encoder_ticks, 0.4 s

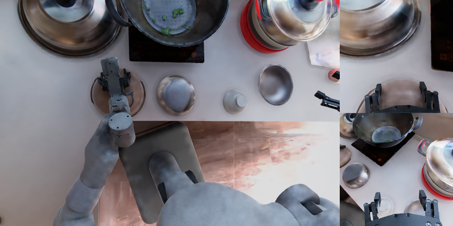R joints -65 45 105 -123 51 59 70, 256 -424 347, 75 33 -57, 41 -91 0, 70. L joints -25 25 43 -109 -77 46 64, 505 93 59, 73 -9 -68, -12 -99 0, 70. Camera 356 82 766, -6 -18 -98, -32 -93 19
1307,2555,3245,651,2623,2724,2847,70,1760,2330,2541,804,1170,2570,2776,70

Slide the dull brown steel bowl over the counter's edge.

1307,2555,3245,651,2623,2724,2847,70,1798,2350,2538,752,1163,2564,2801,70
